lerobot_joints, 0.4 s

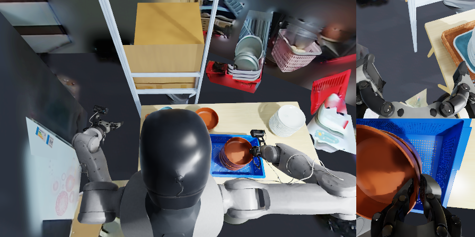R joints -72 26 34 -117 17 2 16, 277 -469 159, 37 10 -92, 1 -99 -10, 10. L joints 83 -85 -116 -118 61 -34 -70, 457 339 253, 78 -23 -58, -28 -96 -1, 121. Camera -43 -7 1246, 45 -3 -89, -3 -100 2
{"right_j1.pos": -72.4, "right_j2.pos": 26.0, "right_j3.pos": 33.6, "right_j4.pos": -117.3, "right_j5.pos": 17.0, "right_j6.pos": 1.6, "right_j7.pos": 16.2, "right_grip.pos": 8, "left_j1.pos": 82.6, "left_j2.pos": -84.6, "left_j3.pos": -116.2, "left_j4.pos": -117.6, "left_j5.pos": 60.8, "left_j6.pos": -34.2, "left_j7.pos": -70.2, "left_grip.pos": 100}

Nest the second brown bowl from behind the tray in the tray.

{"right_j1.pos": -68.2, "right_j2.pos": 34.5, "right_j3.pos": 35.1, "right_j4.pos": -121.3, "right_j5.pos": 22.3, "right_j6.pos": -1.9, "right_j7.pos": 20.2, "right_grip.pos": 30, "left_j1.pos": 82.6, "left_j2.pos": -84.6, "left_j3.pos": -116.2, "left_j4.pos": -117.6, "left_j5.pos": 60.8, "left_j6.pos": -34.2, "left_j7.pos": -70.2, "left_grip.pos": 100}
